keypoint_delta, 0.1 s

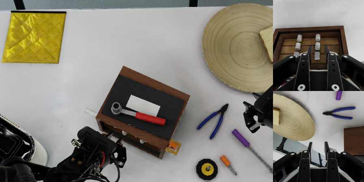R 291 984 319, -24 82 52, -73 20 -65, 29. L -59 1087 244, 35 77 53, -85 3 52, 29. Camera 1175, 0 94 33, 100 0 0

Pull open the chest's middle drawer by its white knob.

R500500500503499503497501497 L509502503488503502498503500
